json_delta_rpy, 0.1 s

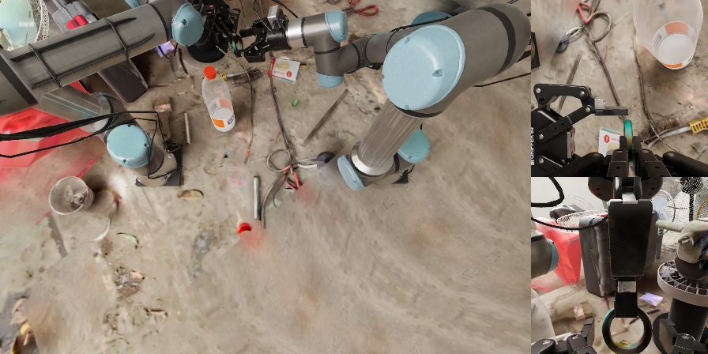R 321 94 258, 18 89 -43, 98 -21 0, 70. L 323 111 280, -8 -41 -91, 19 89 -42, 8. Camera -304 29 991, 26 -1 -97, -1 -100 1

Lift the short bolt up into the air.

{"right": {"position": {"x": -3.6, "y": -22.0, "z": -5.4}, "rotation": {"roll": -2.1, "pitch": 1.4, "yaw": -1.8}}, "left": {"position": {"x": -6.2, "y": 24.5, "z": -2.6}, "rotation": {"roll": 0.7, "pitch": 1.1, "yaw": 3.0}, "grip": 0.00}}
